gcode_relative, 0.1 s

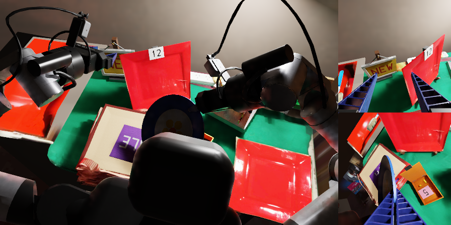R 347 -2 244, 16 69 -71, 63 -63 -46, 6. L 468 300 290, 89 -16 -43, -18 -98 0, 69. Camera -76 -40 843, 55 13 -83, 24 -97 0

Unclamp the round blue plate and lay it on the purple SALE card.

T1 G91 G1 X-2.1 Y9.3 Z-9.4 A2.6 B2.5 C-1.7 S0.0
T2 G91 G1 X0.0 Y0.0 Z0.0 A0.0 B0.0 C0.0 S69.8
